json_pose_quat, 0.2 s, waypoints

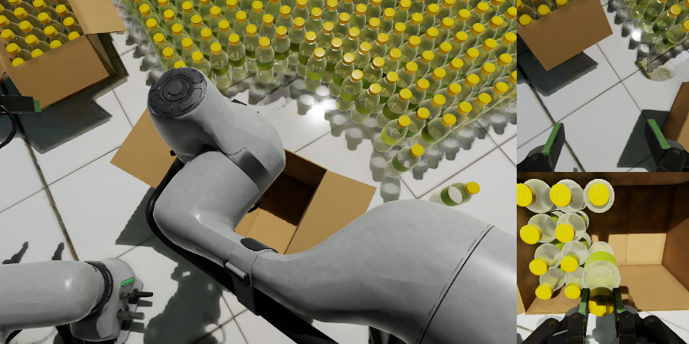R 236 55 266, -2 0 -100, -44 -90 1, 30. L 343 445 370, 44 -2 -90, 3 -100 4, 90. Camera 57 -47 925, 28 3 -96, 2 -100 -3
{"right": {"position": [0.236, 0.055, 0.266], "rotation": [0.003, 0.974, -0.227, -0.007], "gripper": 0.030}, "left": {"position": [0.343, 0.445, 0.370], "rotation": [0.015, 0.974, 0.021, 0.226], "gripper": 0.090}}

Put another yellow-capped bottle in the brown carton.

{"right": {"position": [0.239, 0.058, 0.190], "rotation": [-0.001, 0.973, -0.231, -0.002], "gripper": 0.000}}
